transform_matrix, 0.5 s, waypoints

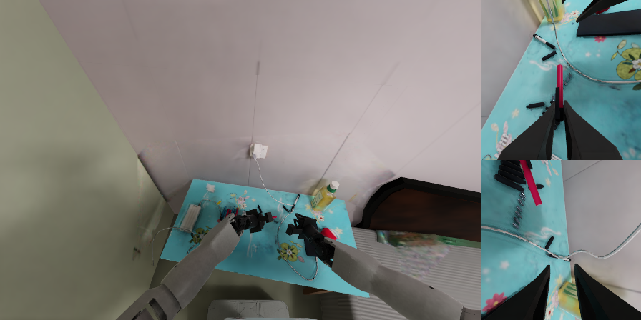R 493 -228 115, 82 25 -51, 56 -18 81, 33. L 494 -65 89, 35 -67 -65, -93 -20 -30, 13. Base. Camera 157 61 944, 65 0 -76, 0 -100 1
right matrix: -0.110 0.561 0.821 0.493 0.951 -0.182 0.252 -0.228 0.290 0.808 -0.513 0.115; gripper: 0.033
left matrix: -0.075 -0.933 0.351 0.494 -0.714 -0.196 -0.672 -0.065 0.696 -0.301 -0.652 0.089; gripper: 0.013
base: 0.000 0.000 0.000

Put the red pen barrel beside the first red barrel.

right matrix: 0.118 0.710 0.694 0.522 0.895 -0.378 0.235 -0.259 0.429 0.594 -0.680 0.124
left matrix: 0.151 -0.843 0.516 0.493 -0.718 -0.452 -0.529 -0.031 0.679 -0.290 -0.674 0.083; gripper: 0.000
base: 0.000 0.000 -0.001
